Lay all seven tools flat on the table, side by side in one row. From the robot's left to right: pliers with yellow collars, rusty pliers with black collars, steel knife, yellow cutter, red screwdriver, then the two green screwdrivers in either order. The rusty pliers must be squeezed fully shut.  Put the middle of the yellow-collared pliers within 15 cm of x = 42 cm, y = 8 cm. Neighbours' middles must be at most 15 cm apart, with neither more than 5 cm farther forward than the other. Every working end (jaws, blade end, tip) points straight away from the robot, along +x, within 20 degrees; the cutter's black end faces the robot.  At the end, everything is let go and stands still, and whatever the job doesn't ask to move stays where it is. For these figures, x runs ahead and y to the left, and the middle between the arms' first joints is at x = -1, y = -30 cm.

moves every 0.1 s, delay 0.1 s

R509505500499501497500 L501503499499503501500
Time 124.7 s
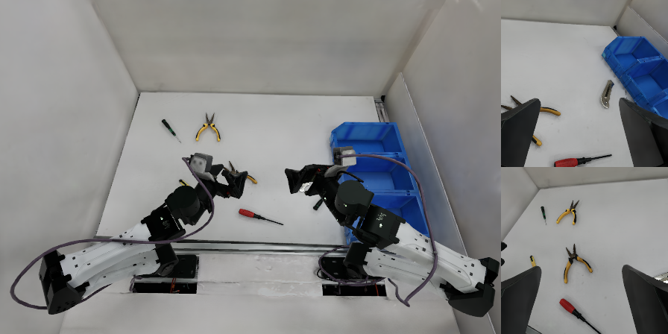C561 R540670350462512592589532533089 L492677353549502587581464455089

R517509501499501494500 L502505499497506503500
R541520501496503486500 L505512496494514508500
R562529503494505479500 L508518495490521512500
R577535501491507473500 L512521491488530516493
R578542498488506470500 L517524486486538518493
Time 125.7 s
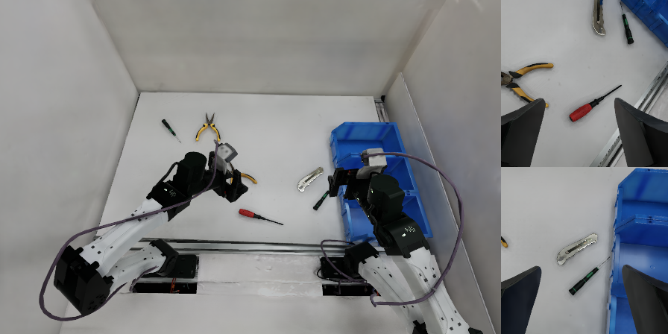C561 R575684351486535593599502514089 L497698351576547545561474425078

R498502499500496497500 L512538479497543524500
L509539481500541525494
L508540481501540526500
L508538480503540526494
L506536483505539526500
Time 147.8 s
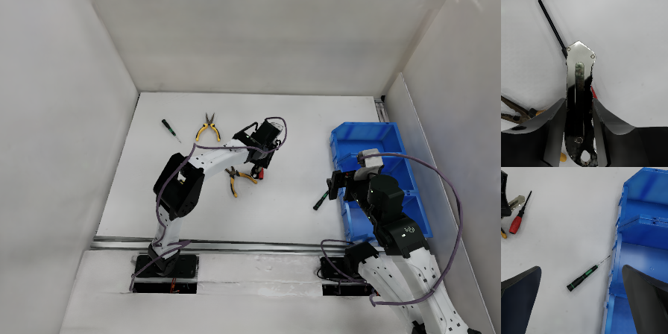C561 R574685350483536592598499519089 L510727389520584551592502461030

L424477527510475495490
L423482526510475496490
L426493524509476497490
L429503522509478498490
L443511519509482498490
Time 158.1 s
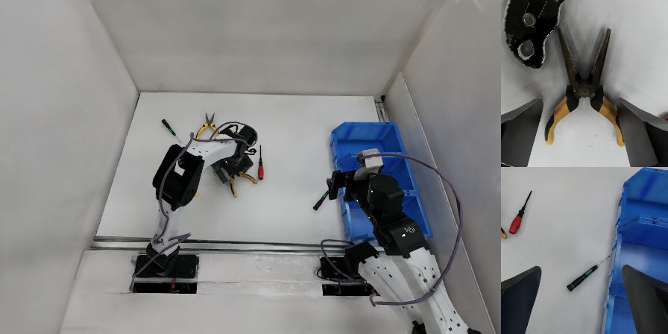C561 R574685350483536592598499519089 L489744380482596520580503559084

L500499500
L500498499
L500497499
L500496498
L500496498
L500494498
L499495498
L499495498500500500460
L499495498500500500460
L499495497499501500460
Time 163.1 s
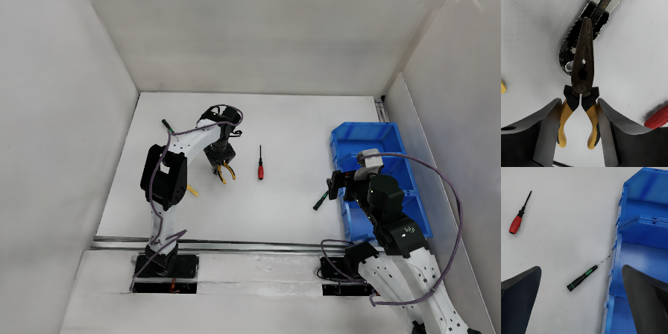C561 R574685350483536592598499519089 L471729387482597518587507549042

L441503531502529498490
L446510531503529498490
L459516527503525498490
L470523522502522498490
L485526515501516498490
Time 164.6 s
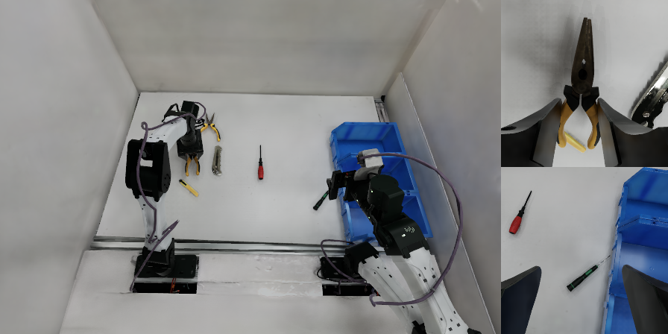C561 R574685350483536592598499519089 L447738398490597522598505518042

L501519506502502498490
L501517505501502498490
L501513504501502498490
L501511504502502498490
L501509504502501498490
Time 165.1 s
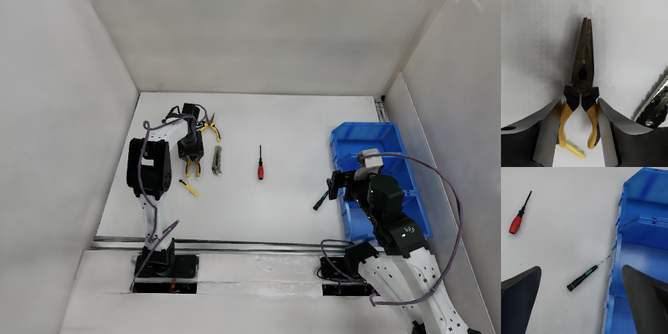C561 R574685350483536592598499519089 L447741398491597522598506518042

L501509504502501498490
L501508504502501498490
L501508504502501498490
L501508504502501498490
L501508504
L501508504
L501507503
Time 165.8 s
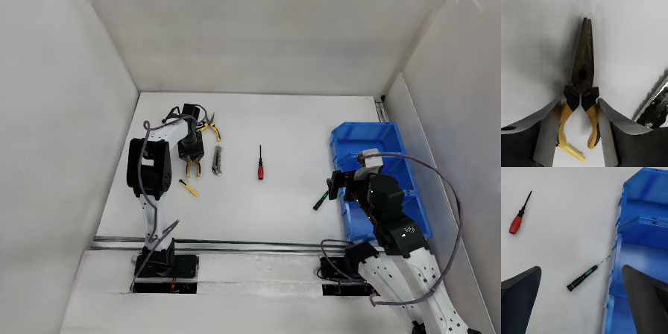C561 R574685350483536592598499519089 L448742398491597523598505518042

L500506503
L500506503
L500506502
L500506502
L500506502
L500506502
L500506502
L500505502
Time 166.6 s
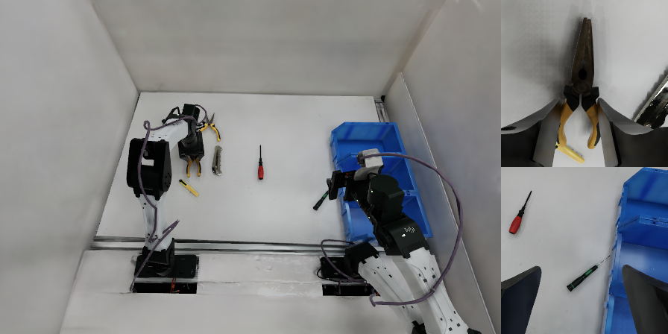C561 R574685350483536592598499519089 L448742399492597523598504518042

L499504502
L499502501
hold
hold
hold
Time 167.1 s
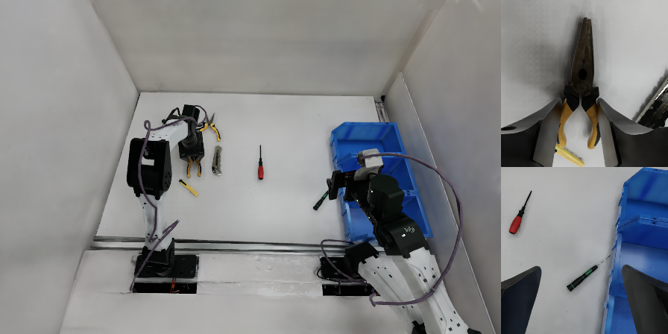C561 R574685350483536592598499519089 L448743399492597524598503517042

L499496500500500500505
L499491500
L499491500500500500514
L499490500500500500508
L499489500500500500517
L499488500500500500509
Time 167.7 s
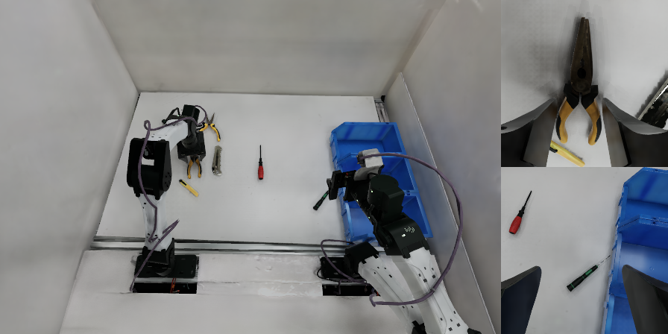C561 R574685350483536592598499519089 L448743399492597523598504517053

L500475501500500500508
L500462501
L501454506502500500500
L502453508503501500500
L506457519507503501506
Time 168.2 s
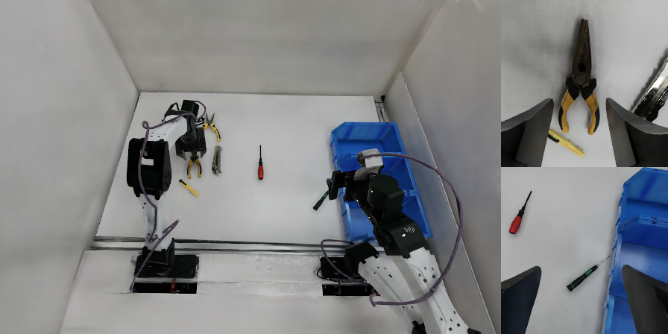C561 R574685350483536592598499519089 L448736401492597524598503517060

L511461530510505501506
L518468549515507502512
L522478563518508503508
L527493571519510503513
L528501576521510504508
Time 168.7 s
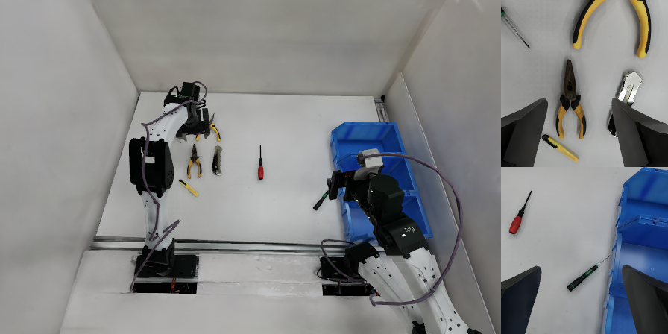C561 R574685350483536592598499519089 L453726419495591541599500511076

L523502571521509503511
L520499568522507503506
L514498551518505502505
L511498539515503502500
L509498525511502501500
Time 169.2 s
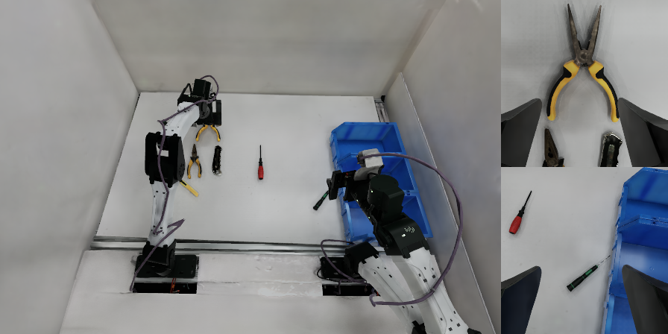C561 R574685350483536592598499519089 L460733438499583555600500502087

L507498518509501501500
L506497513507501501500
L506498509505501501500
L505499506503500501500
L505499505
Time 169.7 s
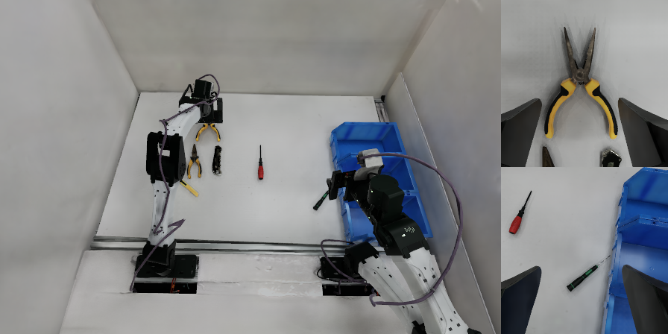C561 R574685350483536592598499519089 L460733441500580560600500501087

L505500504
L505500504
L505500504
L505500504
L505500504
L505500503
L503500503
L501499502
L499499502
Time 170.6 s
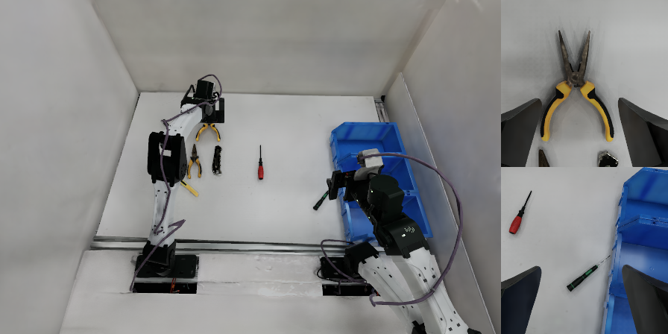C561 R574685350483536592598499519089 L462733442500579561600501500087

L498498501
L499498501
L499498501
L498498501
L498498501
L499498501
L499498501
L499498501
L499498501
L499498501
L499498501
L499498501
L498500503
L496502505
L495504506
L495504508
L497499508
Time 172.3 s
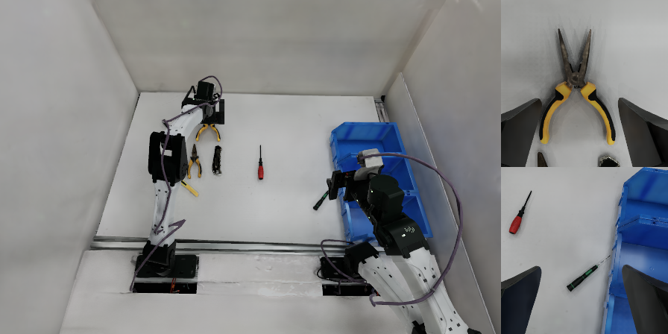C561 R574685350483536592598499519089 L462736442499580560600501500087

L497497508
L497497507503501500500
L497499507503501500500
L496503505
L496507503
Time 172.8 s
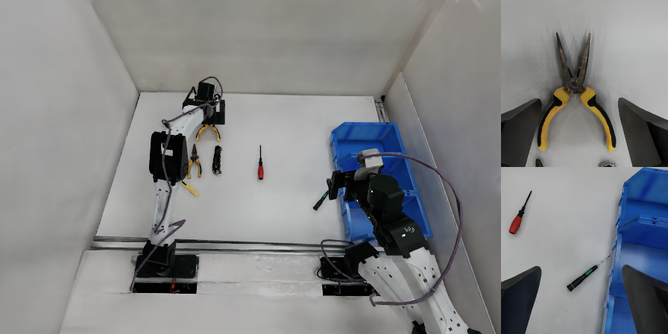C561 R574685350483536592598499519089 L462736444499579562600501500087

L496511501
L496515499
L495516499
L495516499
L495514500
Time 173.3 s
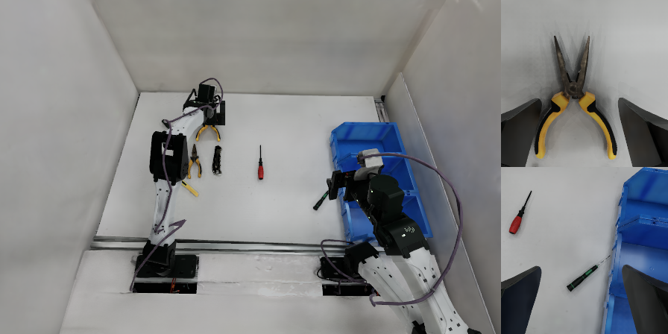C561 R574685350483536592598499519089 L462740444499578562600501500087

L495513498
L495513497
L495513495
L495511495
L495509494
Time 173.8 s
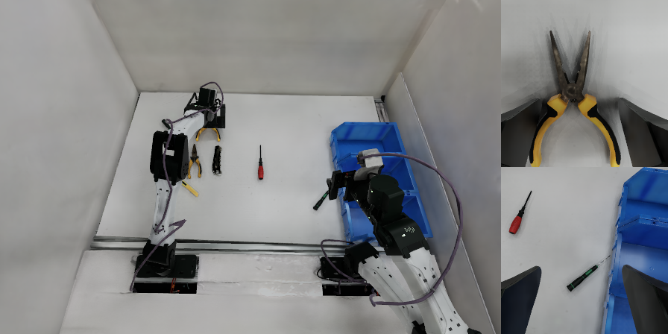C561 R574685350483536592598499519089 L462743444500578563600501500087

L500500500500500500500
L500500500500500500500
hold
hold
L499500499499500500460
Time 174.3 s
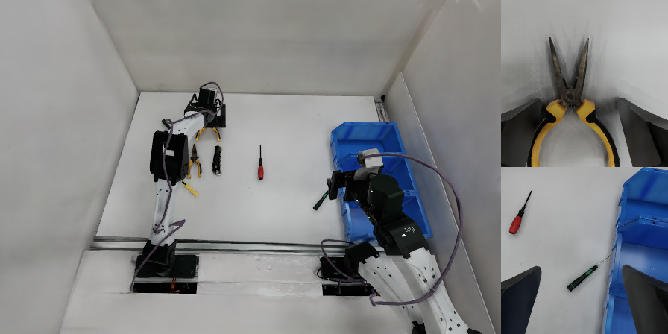C561 R574685350483536592598499519089 L462743445500576565600500500087

L499500499499500500460
L499500499499500500460
L501501498499500499460
L501501498499500499460
L501502498499500499461
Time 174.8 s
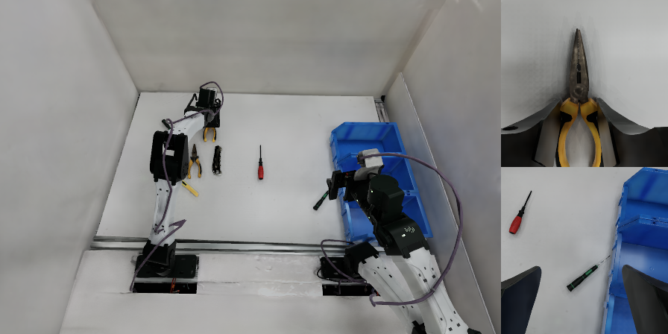C561 R574685350483536592598499519089 L462743445499576565600501500040

L501501498499500499461
L501502498499500499461
L501501498
L501502498
L501502498
L501501498
L501501498
L501502498
L501502498
L501502498
L501501498
L501501498
L501502498
L501501498
L501502498
L501501498
L501502498
L501501498
L501501498
L501501498
L501501498
L501501498
L501502498
L501501498
L501501498
L501501498
L501502498
L501481498
L501461498
L498448496
L496436497
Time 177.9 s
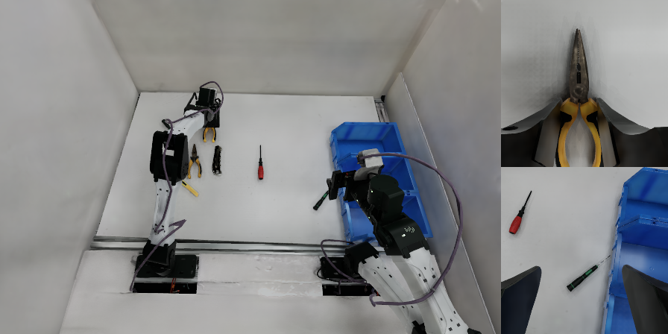C561 R574685350483536592598499519089 L462740444499579562600502500040

L486434489503499499490
L475432478504497499490
L460435466506495499490
L447442457508493500490
L441454455509492500490
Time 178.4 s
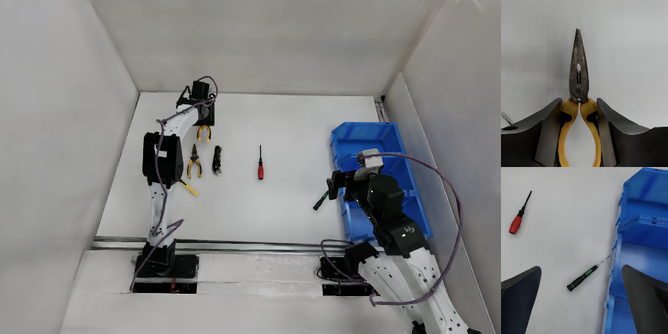C561 R574685350483536592598499519089 L453730432496582557600502504040

L442463459511493500490
L445472463511494501490
L447477463512496501490
L449484466512496502490
L451491469512497502490
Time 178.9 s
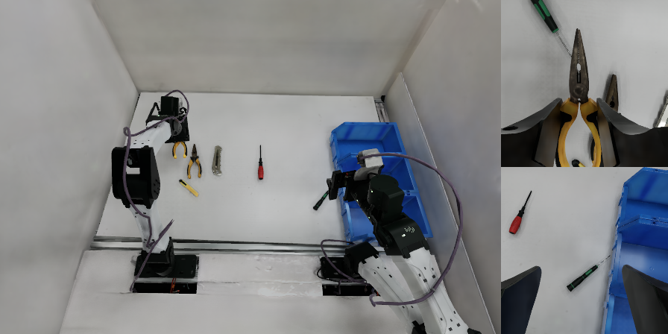C561 R574685350483536592598499519089 L431729409490583555599501516040

L461497480512498502490
L470502490512500502490
L483502502512502502490
L491500511512503503490
L495492516512503503490
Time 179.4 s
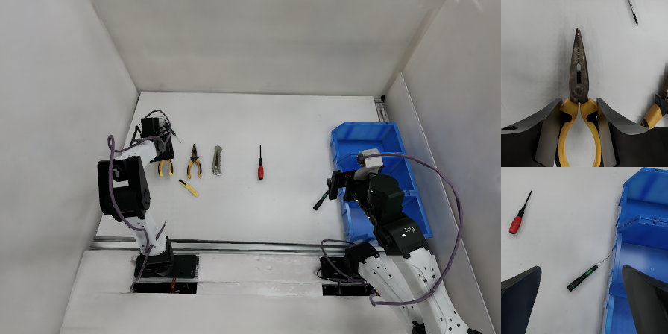C561 R574685350483536592598499519089 L420738398487583555598501521040

L496489518512503503490
L496491515509502502490
L497494511507502502490
L497497509506502502490
L497499508505502502490
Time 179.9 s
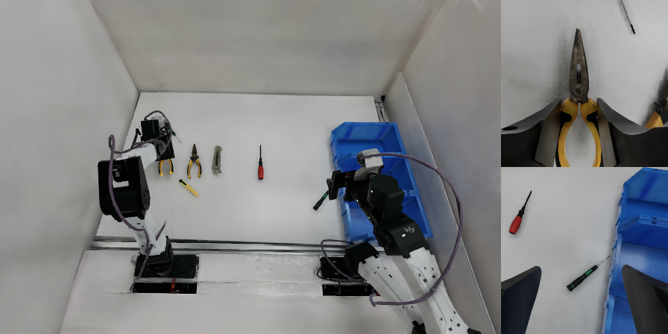C561 R574685350483536592598499519089 L420737401487579560598501521040

L497501507505502502490
L497501507505502502490
L497501508505502502490
L497500508505502502490
L497500509505502502490
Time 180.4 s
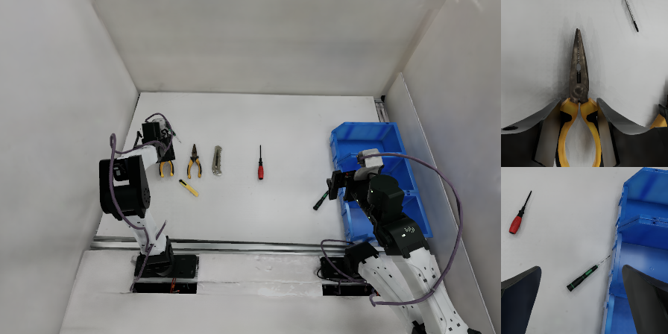C561 R574685350483536592598499519089 L420740401487579560598501521040

L497500508505502502490
L497500508505502502490
L497500508505502502490
L497500508505502502490
L496500508505502502490
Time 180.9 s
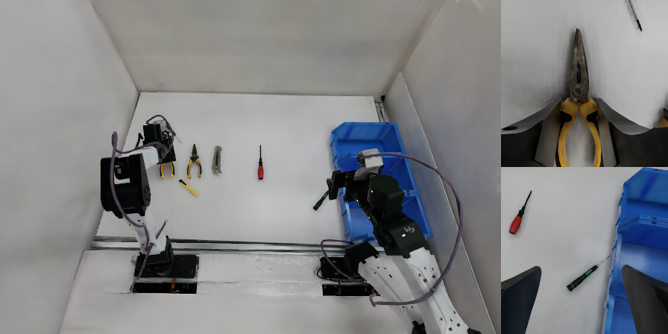C561 R574685350483536592598499519089 L420743401487579560598501521040

L496500507505502502490
L497502507505502502490
L497502507505502502490
L497502507505502502490
L497502508504502502490
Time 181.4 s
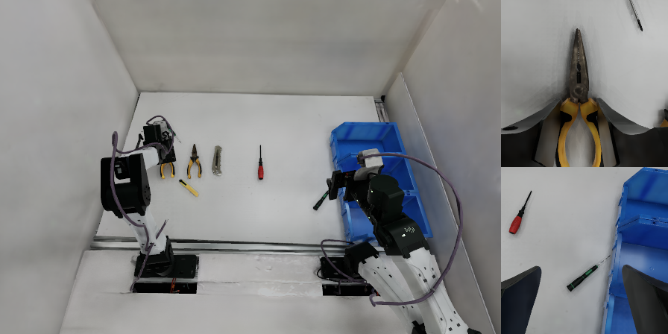C561 R574685350483536592598499519089 L420743401487579560598501520040

L497502507504502502490
L497502507504502502490
L497502507504502502490
L497502507504502502490
L496502507504502502490
R506496500501502501500 L497500507504502502505
R513493499502504501500 L497497507504502502500
R531486497505510501500 L497497507504502502514
R545479495508514501500 L497496507504502502508
R553473493510517500500 L497495507504502501540
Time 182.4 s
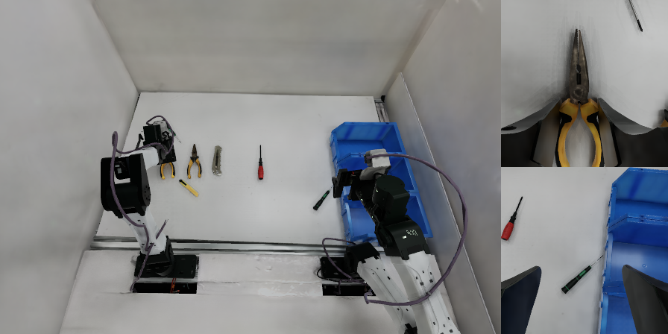C561 R583683351494533594600500506089 L420743402487578561598501520050

R552470492511515500500 L497495505503501501538
R533475493509507499500 L497495504503501501530
R517481496507500498500 L497495504503501501506
R496486500505493498500 L497494504502501501500
R489487502505491498500 L497494504503501501500
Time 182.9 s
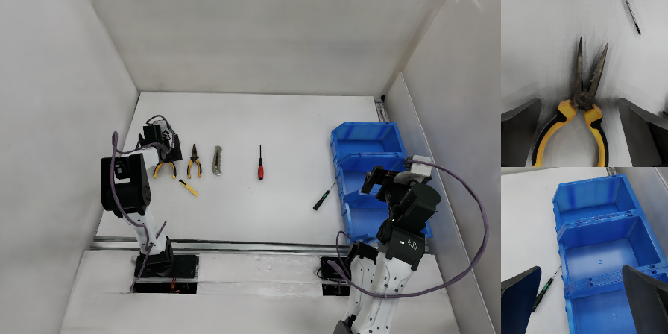C561 R602678348517526595598502482089 L420743402487578561598501520088

R490487502504493498500 L497480504503501501500
R494488501504495497500 L497467504503501501500
R495488501504496497500 L496459508502500501500
R496489501504497497500 L496450513504499502500
R497489501503498498500 L494453527504494502492
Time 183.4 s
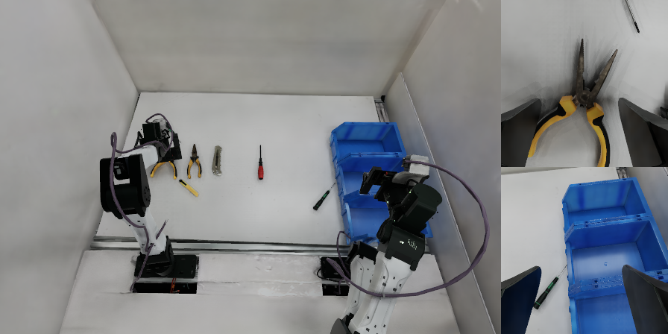C561 R600678348512525596599502487089 L420738403487578561598501520088

R498489500503498498500 L494462534502490501492
R498490500503499498500 L492475547500482501485
R498489500503499498500 L492491556497477500490
R498489500503499498500 L492506558494473499484
R499490500503499498500 L489511556494471499490
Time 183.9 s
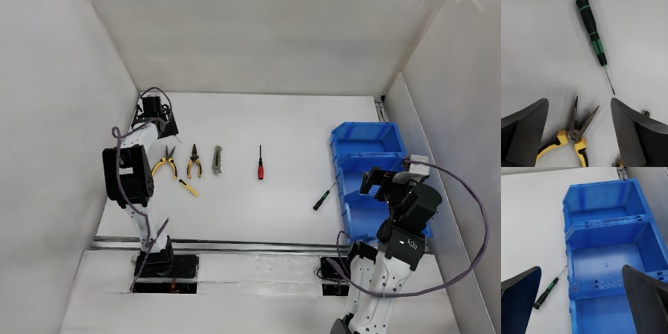C561 R600678348512525596599502487089 L418728426477576561593499537068

R499489500503499498500 L488510546495473500487
R499489500503499498500 L487509537495475500493
R498490500503499498500 L490510519495481501494
R498490500503499498500 L492511507495486501500
R498490500503499498500 L495511493495491502500
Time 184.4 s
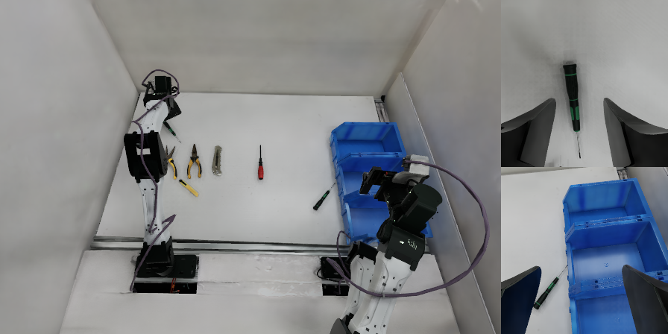C561 R600678348512525596599502487089 L416734444464578551581499558054

R499489500503499498500 L495505493497494502500
R499489500503499498500 L496499497499496503500
R499490500503499498500 L496497498500497503500
R498491500503499498500 L496497498499498503500
R498492500503499498500 L497497498499498503500
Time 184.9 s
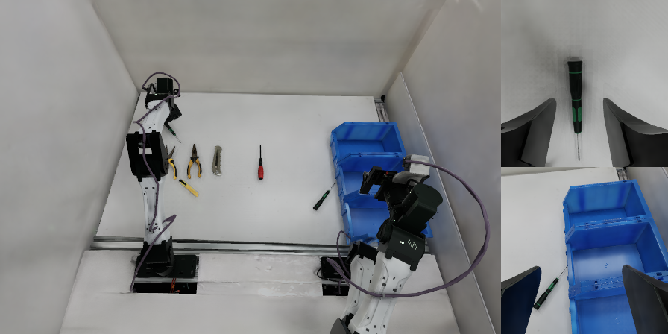C561 R600677348512524596599502487089 L416736443463579548579500561054

R498492500502499498500 L497497498499498503500
R499492500502499498500 L497497499500498503500
R499493501 L497496500
R500493501 L497496500
R500493501 L497496500
R500493501 L497496500
R499493501 L497496500
R499493501 L497496500
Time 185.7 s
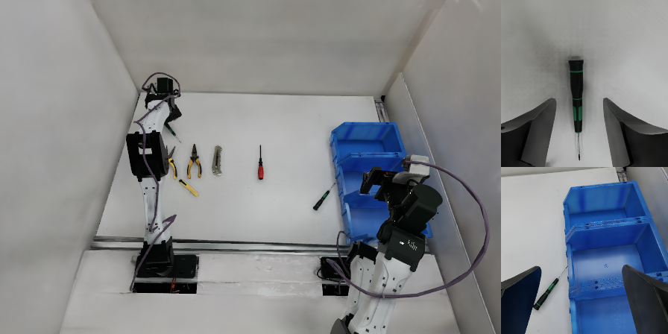C561 R600677348512524596599501488089 L415736442462579547579501562054

R499493501 L498497500
R500493501 L498497500
R500493501 L498497500
R500493501 L498497500
R499493501 L499498500
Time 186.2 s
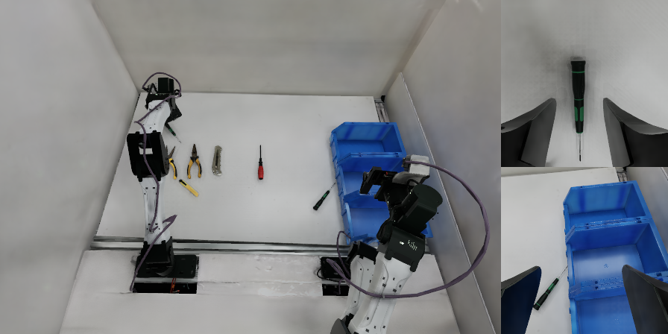C561 R600677348512524596599501488089 L415735442460579547578502563054

R499493501 L499498500
R499493501 L499498500
R500493501 L499498501
R500493501 L499498500
R500493501 L499498501
R499493501 L499498501
R499493501 L499498501
R500493501 L499498501
R500495501 L499498501
R500495501 L499498500
R499495501
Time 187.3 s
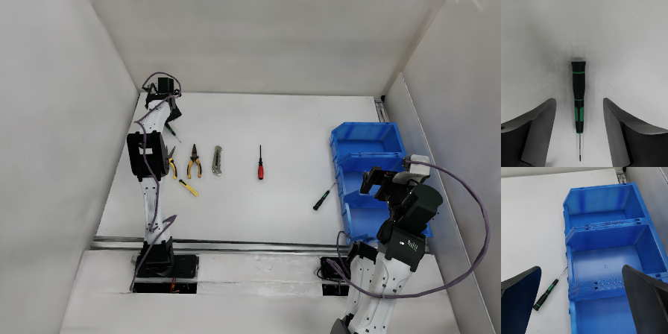C561 R600676348512523597599501488089 L415735443460578547578502563054

R499495501
R500495501
R500496501 L498502501
R500496501 L496504502
R499496501 L495506503
R499496501 L495507504
R499496501 L496510503
R500496501 L496512502
R500496501 L496512502
